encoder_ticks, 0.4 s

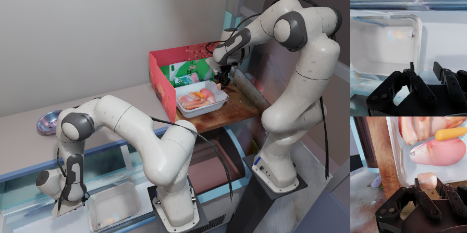R joints -4 4 6 -136 -1 139 94, 499 -231 618, -1 0 -100, 100 -5 -1, 37. L joints 44 70 16 -99 -52 151 94, 239 713 224, 2 -16 -99, -8 98 -16, 44. Camera -427 391 1422, 67 -24 -70, -33 -94 0
2006,2091,2116,499,2040,3624,3117,37,2549,2846,2231,918,1453,3769,3122,44

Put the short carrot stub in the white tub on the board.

2009,2201,2108,489,2017,3749,3132,0,2549,2846,2231,918,1453,3769,3122,45
